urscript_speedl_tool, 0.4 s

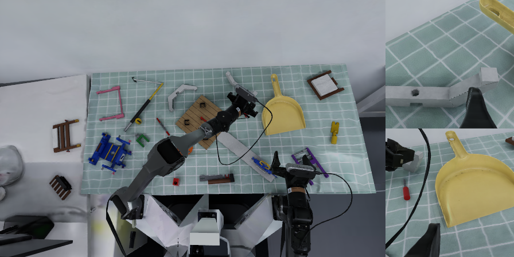R 306 909 169, 9 38 92, 99 8 -13, 100. L 187 970 441, 57 50 65, 75 1 -66, 38. Camera 1062, -6 95 30, 100 6 0

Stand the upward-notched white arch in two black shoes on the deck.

speedl(in_tool([0.000, 0.000, 0.000, 0.00, 0.00, 0.00]), a=5) # right
rq_move(0) # right
speedl(in_tool([0.001, 0.000, 0.002, 0.00, 0.00, 0.00]), a=5) # left
rq_move(158) # left
